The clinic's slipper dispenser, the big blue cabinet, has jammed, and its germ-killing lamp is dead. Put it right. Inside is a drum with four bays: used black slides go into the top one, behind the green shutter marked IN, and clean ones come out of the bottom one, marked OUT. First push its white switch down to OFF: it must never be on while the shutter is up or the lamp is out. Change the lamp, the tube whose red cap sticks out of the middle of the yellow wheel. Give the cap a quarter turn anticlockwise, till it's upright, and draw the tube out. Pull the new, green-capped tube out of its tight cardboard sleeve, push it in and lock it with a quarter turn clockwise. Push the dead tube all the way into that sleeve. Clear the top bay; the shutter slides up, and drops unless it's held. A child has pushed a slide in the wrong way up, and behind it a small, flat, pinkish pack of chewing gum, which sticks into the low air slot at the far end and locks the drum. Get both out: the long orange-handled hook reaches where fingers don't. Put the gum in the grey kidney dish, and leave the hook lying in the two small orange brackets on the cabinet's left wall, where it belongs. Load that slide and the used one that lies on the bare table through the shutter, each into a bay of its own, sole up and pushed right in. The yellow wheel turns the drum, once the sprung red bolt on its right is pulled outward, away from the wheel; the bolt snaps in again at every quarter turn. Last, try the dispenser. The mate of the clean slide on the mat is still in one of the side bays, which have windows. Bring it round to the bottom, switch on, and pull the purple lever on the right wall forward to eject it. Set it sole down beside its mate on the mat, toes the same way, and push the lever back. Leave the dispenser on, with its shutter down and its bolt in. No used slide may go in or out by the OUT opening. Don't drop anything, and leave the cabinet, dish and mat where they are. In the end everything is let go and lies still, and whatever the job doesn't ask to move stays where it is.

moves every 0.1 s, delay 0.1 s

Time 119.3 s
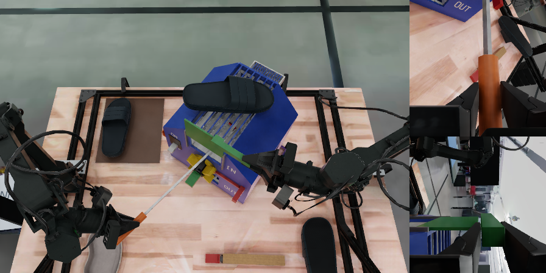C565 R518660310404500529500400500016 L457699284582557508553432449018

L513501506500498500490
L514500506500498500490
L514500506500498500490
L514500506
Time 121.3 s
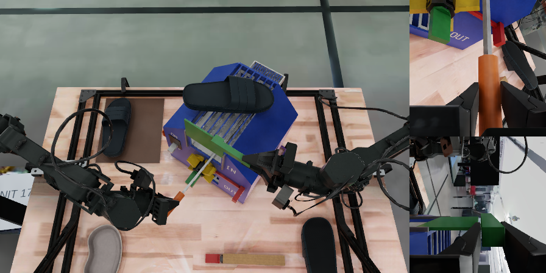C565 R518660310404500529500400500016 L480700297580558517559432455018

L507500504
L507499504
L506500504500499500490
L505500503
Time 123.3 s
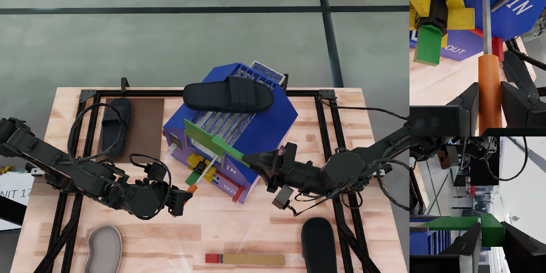C565 R518660310404500529500400500016 L488701302579558519560432458018

L502500502
L502500502500500499490
L503500503
L503500503499500499490
L503499504
L502499505
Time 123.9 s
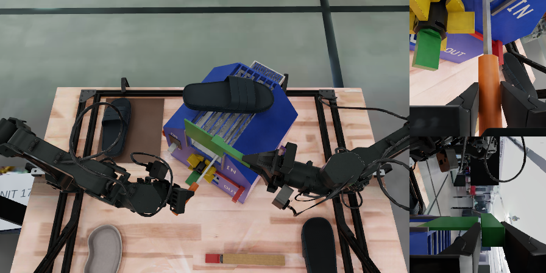C565 R518660310404500529500400500016 L489701303580557519559431459018

L502500504
L503500504
L503499504
L503499504
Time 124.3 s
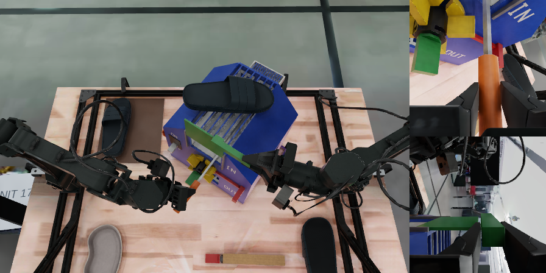C565 R518660310404500529500400500016 L490701305580557519560431459018

L503500504
L503500504
L503499503
L503499503
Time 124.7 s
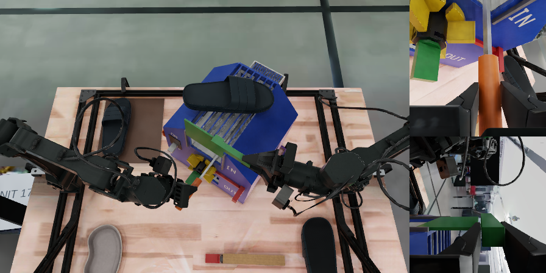C565 R518660310404500529500400500016 L491701306580557519560431459018

L503499503
L503499503
L503499504
L503499504
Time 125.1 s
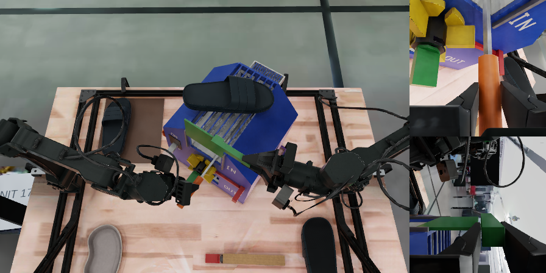C565 R518660310404500529500400500016 L492701308580557519560431459018

L503500504
L503499503
L503499504
L503499504
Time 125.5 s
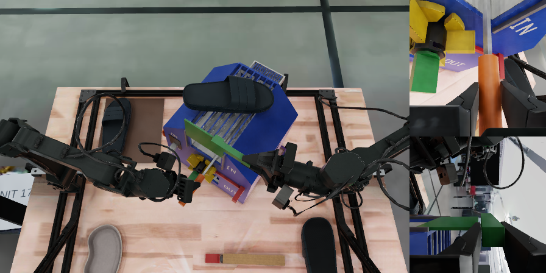C565 R518660310404500529500400500016 L493701309580557519560431459018

L503500504
L503499504
L503499503
L503499502
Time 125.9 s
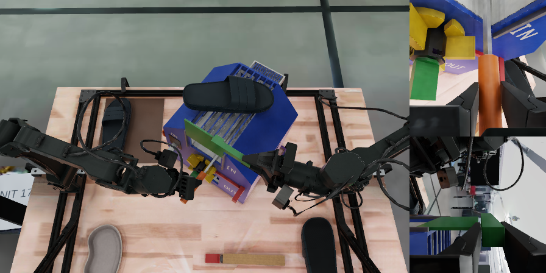C565 R518660310404500529500400500016 L494701311580557519560431459018

L503499503
L503499504
L503499504
L503499503
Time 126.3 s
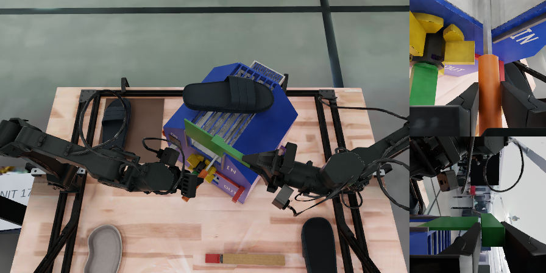C565 R518660310404500529500400500016 L495701312580557519560431459018

L503499503
L503499503
L503499504
L503499504
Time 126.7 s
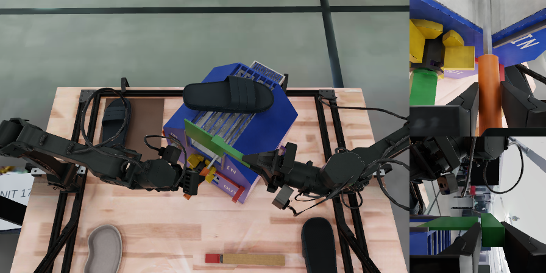C565 R518660310404500529500400500016 L496701314580558519560431459018

L503499503
L503499503
L503500504
L503499504501500499490
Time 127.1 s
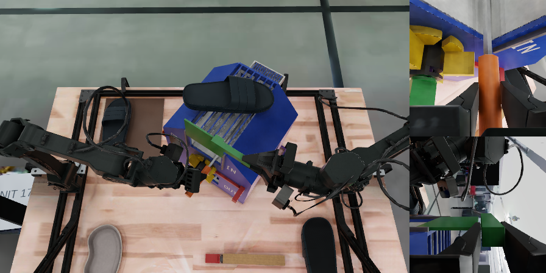C565 R518660310404500529500400500016 L497701315580558519560431459018

L503499504
L503499503
L503500505
L503499504
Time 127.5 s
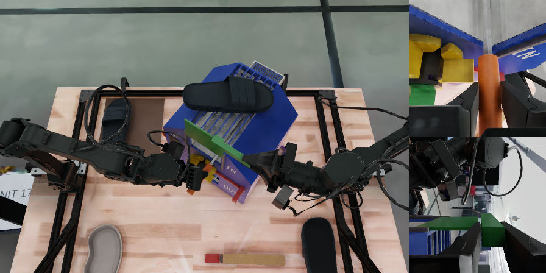C565 R518660310404500529500400500016 L498701316580557519559431458018

L503499503
L503499503
L503499504
L503499504
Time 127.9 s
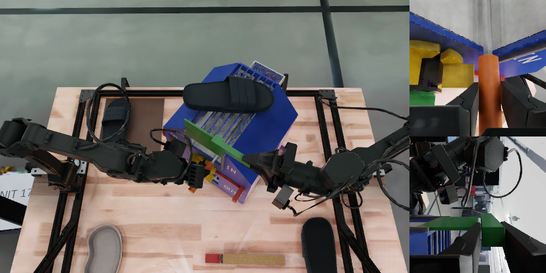C565 R518660310404500529500400500016 L499701318580557519559431458018

L503500504
L503499503
L502498501
hold
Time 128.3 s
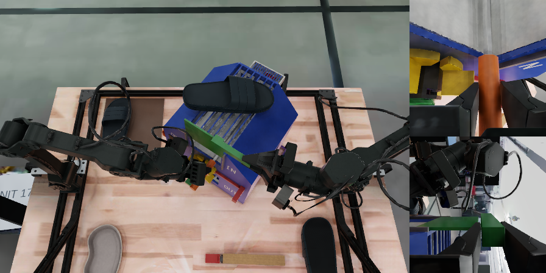C565 R518660310404500529500400500016 L500701319580557519559431459018

L499499501
L497500503
L496500503
L496499503
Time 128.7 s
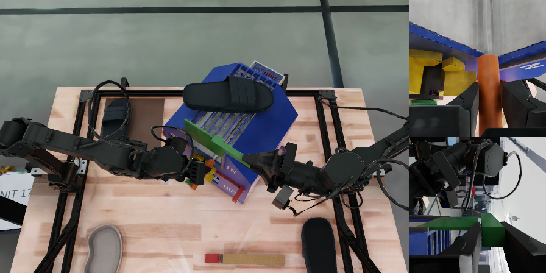C565 R518660310404500529500400500016 L499701320580557519559431458018

L497499502
L497499502
L496499502
L496499502
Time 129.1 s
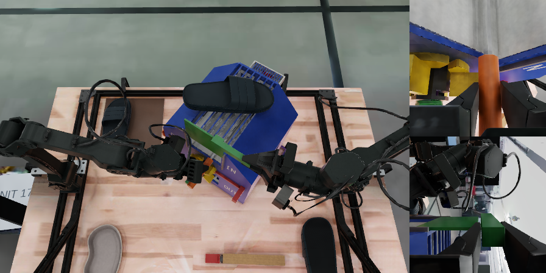C565 R518660310404500529500400500016 L498701321580557519559431459018

L496499503
L497500503
L497500503
L496499503
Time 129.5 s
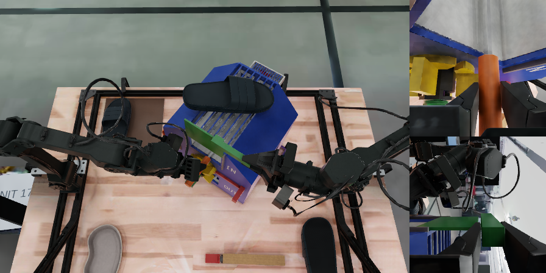C565 R518660310404500529500400500016 L496701322580557519559431459018

L496499503
L496499502
L497499502
L496501503
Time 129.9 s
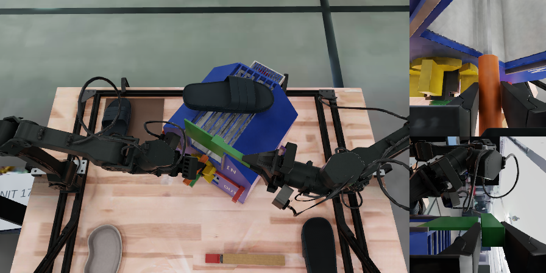C565 R518660310404500529500400500016 L495701323580557519559431459018

L496500503
L496499503
L497499502
L497500502
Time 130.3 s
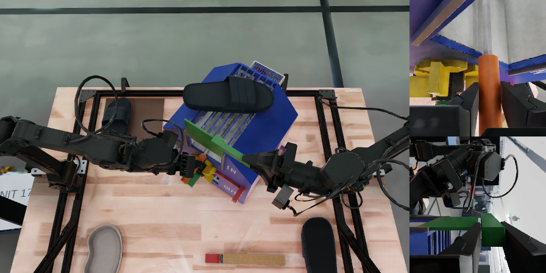C565 R518660310404500529500400500016 L493701324580557519559431459018

L496500502
L496500503
L497500503
L498499501
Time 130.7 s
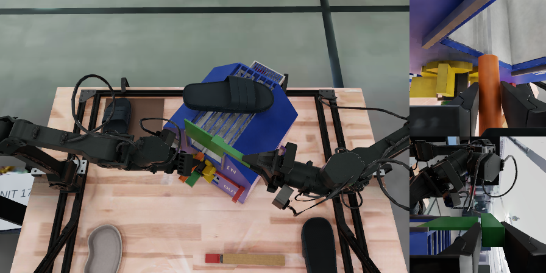C565 R518660310404500529500400500016 L492701325580557519559431459018

hold
L499499498
L498499498
L497499497
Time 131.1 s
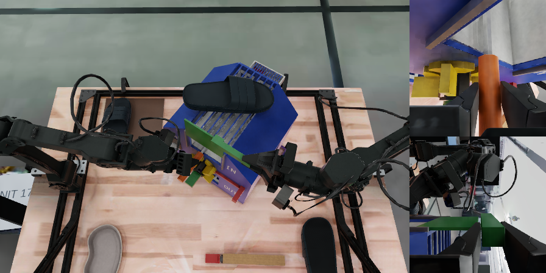C565 R518660310404500529500400500016 L491701325580557519559431458018

L498499496
L498499496
L497500496
L497500496
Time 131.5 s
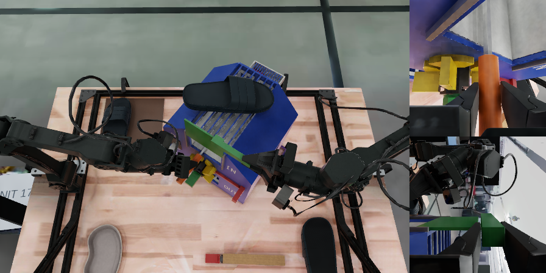C565 R518660310404500529500400500016 L490701323580557519559431458018

L498499496
L498500497
L497499496
L497499496
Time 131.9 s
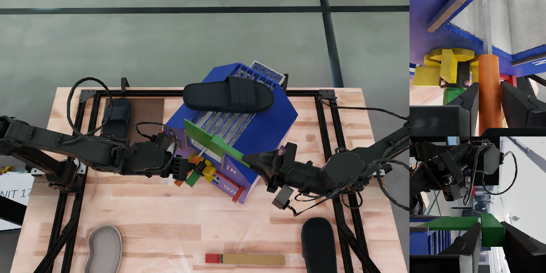C565 R518660310404500529500400500016 L489701322580557519559431458018

L498498497
L498499497
L497500497
L497500496
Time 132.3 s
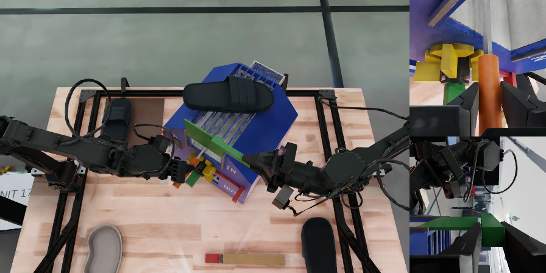C565 R518660310404500529500400500016 L488701320580557519559431458018

L498500497
L497499496
L497499497
L497499497
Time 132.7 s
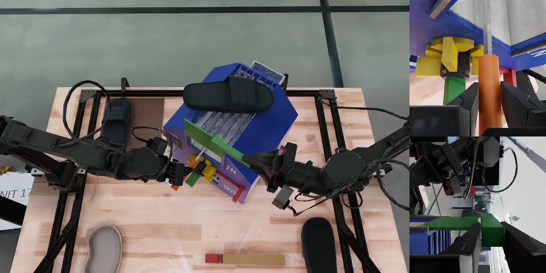C565 R518660310404500529500400500016 L487701319580557519559431458018

L498500497
L498500496
L497500496
L497500496
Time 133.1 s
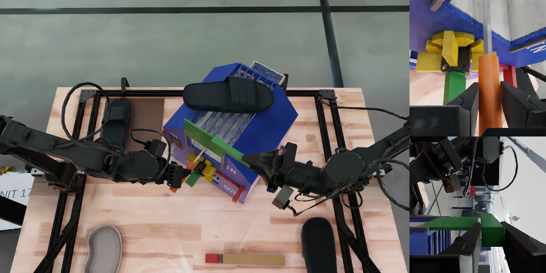C565 R518660310404500529500400500016 L486701317580557519559431458018

L497499496
L497500496
L499500498
L499500498
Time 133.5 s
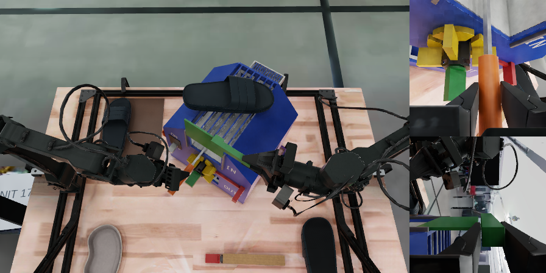C565 R518660310404500529500400500016 L485701316580557519559431458018

L498500497
L498499497
L497499497
L497500496
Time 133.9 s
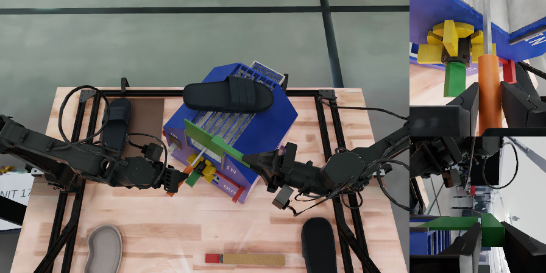C565 R518660310404500529500400500016 L484701315580557519559431458018

L497499495
L498499496
L498499496
L497500497
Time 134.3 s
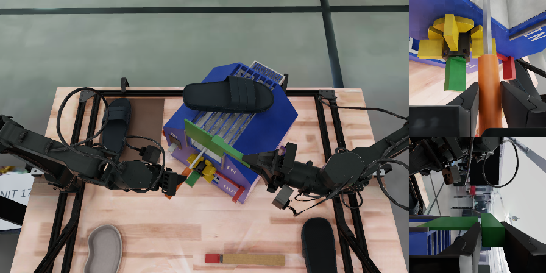C565 R518660310404500529500400500016 L483701313580556519559431458018

L497500497
L497500496
L497500496
L498500496
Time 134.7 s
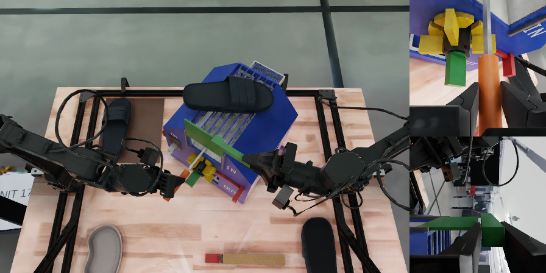C565 R518660310404500529500400500016 L482701312580556519559431458018

L498499496
L497499496
L497500497
L498499497499500500490
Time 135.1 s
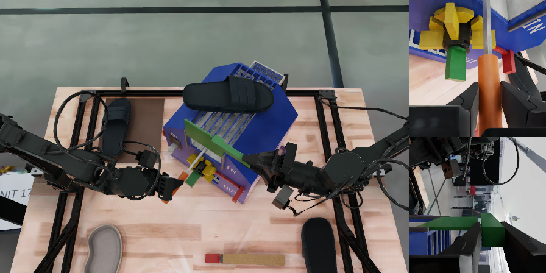C565 R518660310404500529500400500016 L481701310580556519559431458018

L498499496
L498498496
L498499496
L498499496
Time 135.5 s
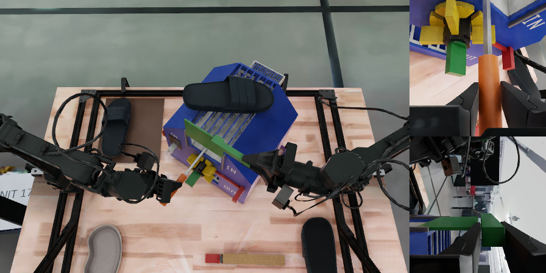C565 R518660310404500529500400500016 L480701309580557519559431458018

L497500496
L498499497
L497500496
L498499496
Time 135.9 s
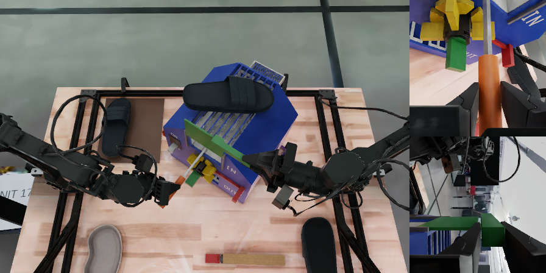C565 R518660310404500529500400500016 L479701307580557519559431458018

L498500497
L498499496
L499499495
L499499495
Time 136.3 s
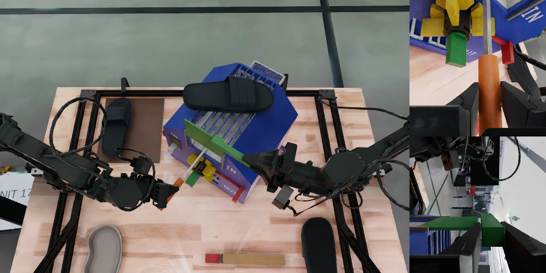C565 R518660310404500529500400500016 L478701305580557519559431458018

L499499496
L498499495499499500490
L498500496
L499499496
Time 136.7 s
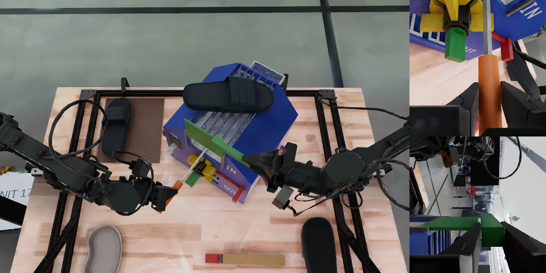C565 R518660310404500529500400500016 L478701304580557519559431459018

L499499496
L499499496
L499500496
L499499495
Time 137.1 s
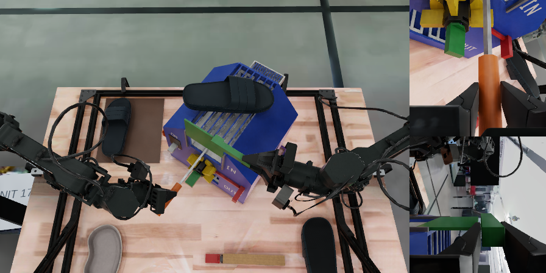C565 R518660310404500529500400500016 L477701302580557520559431459018

L498500496
L498500496
L499499496
L499500496
